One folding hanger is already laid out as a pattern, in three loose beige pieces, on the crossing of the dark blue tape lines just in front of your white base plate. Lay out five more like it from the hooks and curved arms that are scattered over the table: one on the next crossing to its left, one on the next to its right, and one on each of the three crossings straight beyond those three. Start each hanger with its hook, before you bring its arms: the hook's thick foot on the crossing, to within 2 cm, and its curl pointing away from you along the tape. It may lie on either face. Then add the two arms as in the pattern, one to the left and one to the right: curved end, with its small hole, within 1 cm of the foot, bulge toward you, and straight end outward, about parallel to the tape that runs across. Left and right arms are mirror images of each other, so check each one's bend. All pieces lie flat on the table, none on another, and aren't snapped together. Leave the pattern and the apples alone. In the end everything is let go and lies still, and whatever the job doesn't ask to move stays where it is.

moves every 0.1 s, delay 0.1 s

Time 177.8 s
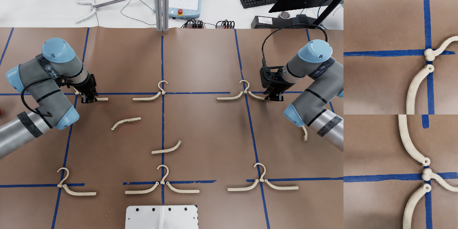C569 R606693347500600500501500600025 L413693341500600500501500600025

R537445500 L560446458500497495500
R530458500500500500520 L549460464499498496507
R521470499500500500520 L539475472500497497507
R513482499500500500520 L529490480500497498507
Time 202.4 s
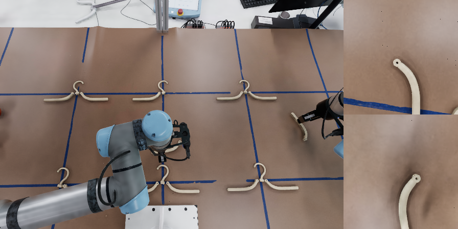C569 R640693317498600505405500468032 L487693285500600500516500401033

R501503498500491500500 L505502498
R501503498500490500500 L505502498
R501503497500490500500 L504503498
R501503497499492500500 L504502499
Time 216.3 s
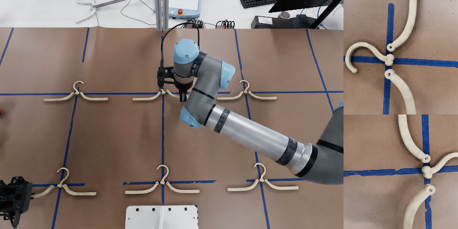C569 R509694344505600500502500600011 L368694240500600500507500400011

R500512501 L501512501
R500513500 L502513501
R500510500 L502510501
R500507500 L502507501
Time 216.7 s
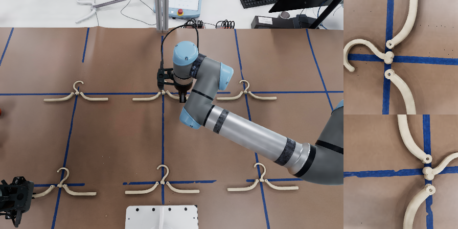C569 R509697344505600500502500600011 L367697241500600500507500400011

R500504500 L502504501
L502502500
R500501500500499499514 L502501500500501500514
R500501500500499499514 L502501500500501500514
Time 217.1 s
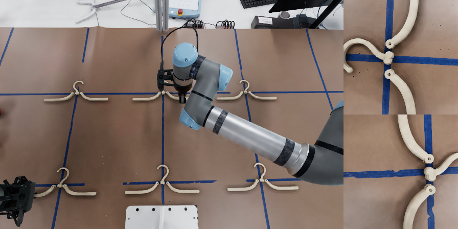C569 R508698344505600500502500600011 L368698241500600500506500400011

R500485500500499500514 L501486500500500500514
R501470500500500500514 L500470500500500500514
R511457500500500500507 L490457500500500500513
R522448501 L478448500
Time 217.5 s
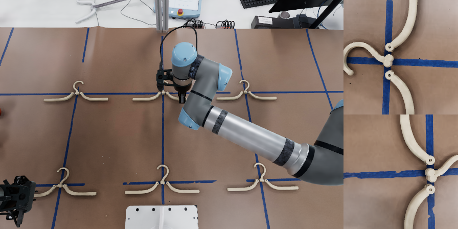C569 R508696344505600500501500600025 L368696241500600500506500400025

R532445501 L469444500
R538443501 L463442500
R531456501 L470455500
R523469500 L479469500
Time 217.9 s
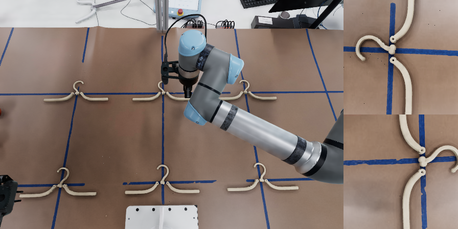C569 R513685344505600500501500600025 L363685241500600500506500400025

R514482500 L487482500
R508490500 L493490500
R505494501 L496494500
R503497501 L498496500
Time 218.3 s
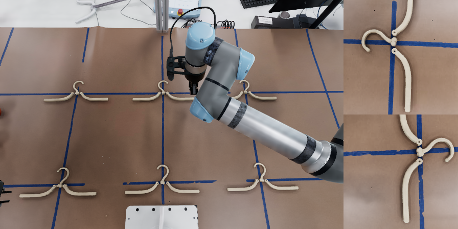C569 R518678344505600500501500600025 L358678241500600500506500400025

R503498501 L499497500
hold
hold
hold
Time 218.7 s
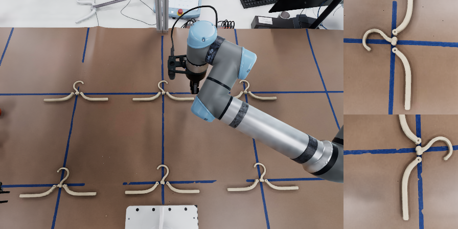C569 R519677344505600500501500600025 L358677241500600500506500400025

hold
hold
hold
hold
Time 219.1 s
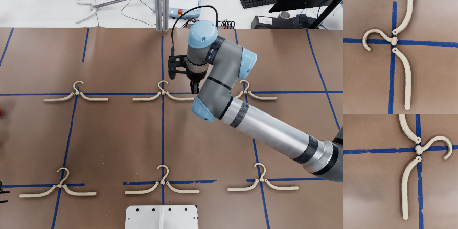C569 R519677344505600500501500600025 L358677241500600500506500400025

hold
hold
hold
hold
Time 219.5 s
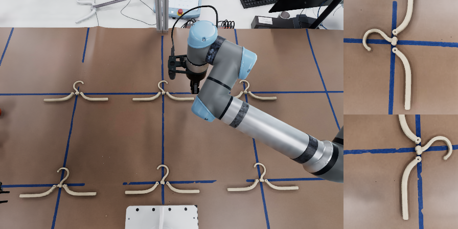C569 R519677344505600500501500600025 L358677241500600500506500400025

hold
hold
hold
hold
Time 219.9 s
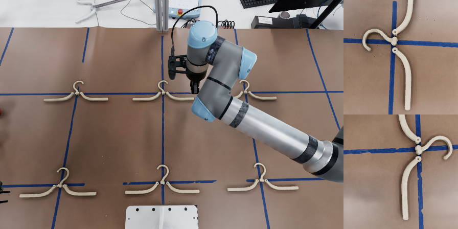C569 R519677344505600500501500600025 L358677241500600500506500400025

done
